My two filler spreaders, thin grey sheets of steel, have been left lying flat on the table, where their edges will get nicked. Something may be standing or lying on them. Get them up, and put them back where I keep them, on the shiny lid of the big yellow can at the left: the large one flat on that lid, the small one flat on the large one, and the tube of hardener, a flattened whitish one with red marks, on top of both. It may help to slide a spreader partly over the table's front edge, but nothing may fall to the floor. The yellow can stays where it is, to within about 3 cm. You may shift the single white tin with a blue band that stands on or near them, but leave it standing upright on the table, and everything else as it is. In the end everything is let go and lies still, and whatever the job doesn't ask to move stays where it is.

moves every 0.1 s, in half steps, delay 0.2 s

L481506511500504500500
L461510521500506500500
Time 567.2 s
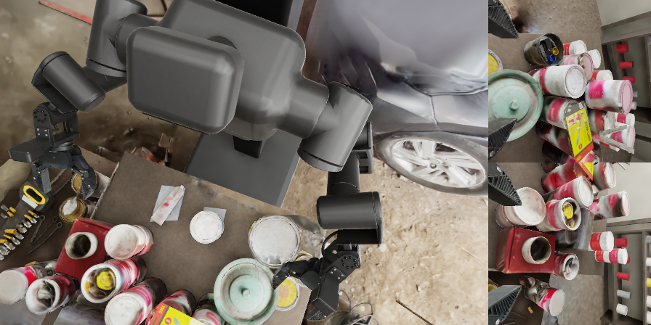C577 R376690266488557419401500515108e430679376 L525695197449560438422499563108e568682309

L446514530502508499500
L439516534502510499500
L435518535502512499500
L435518535502512499500e514492507
L437516535502512499500e517492503
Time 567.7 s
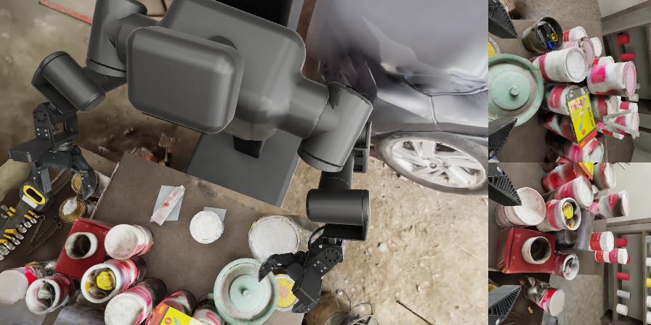C577 R376690266488557419401500515108e430679376 L514698202446561441426500567108e568681311

L439516536501512497500
L438518536501510497500
L436518537502510499500
L437518539502510499500
L440518537502510499500
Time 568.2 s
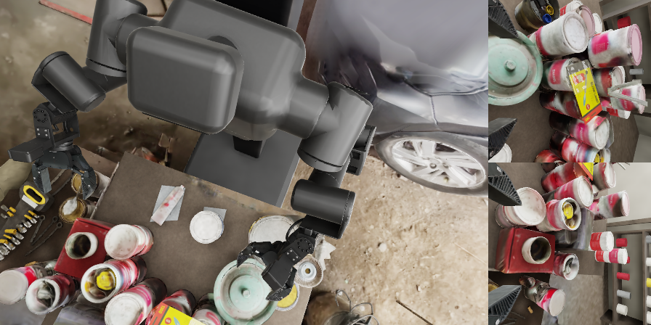C577 R376690266488557419401500515108e430679376 L497702211442562447433500574108e569681312

L438520538504510498500e501504484
L439522536503508496500e499506479
L441522535503506496500
L440522537503506496500
L441524539505504497500
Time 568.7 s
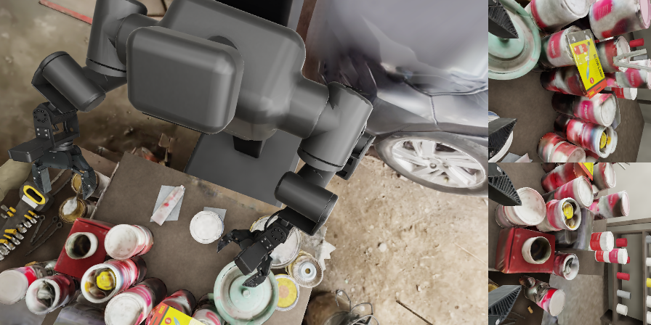C577 R376690266488557419401500515108e430679376 L483707220440564452438500578108e567682310

L440524542505504497500
L442526541505502496500
L444528540505500496500
L444528540507500497500
L445530542506500495500
